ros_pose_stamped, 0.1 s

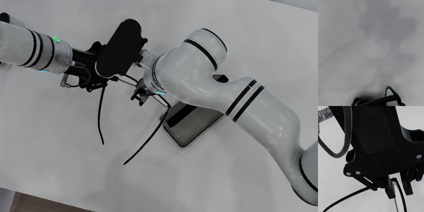R 398 104 151, 18 28 -94, 92 -37 7, 4. L 406 161 176, 24 -52 -82, 90 -21 39, 15. Camera 96 19 1034, 29 5 -96, 17 -99 0
right_pose: {position: {x: 0.3980, y: 0.1039, z: 0.1510}, orientation: {x: -0.814, y: -0.555, z: -0.158, w: 0.066}}
right_gripper: {position: 0.0035}
left_pose: {position: {x: 0.4064, y: 0.1606, z: 0.1760}, orientation: {x: 0.776, y: 0.556, z: -0.057, w: 0.293}}
left_gripper: {position: 0.0154}

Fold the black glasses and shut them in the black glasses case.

right_gripper: {position: 0.0000}
left_pose: {position: {x: 0.4025, y: 0.1726, z: 0.1781}, orientation: {x: 0.817, y: 0.499, z: -0.020, w: 0.287}}
left_gripper: {position: 0.0000}
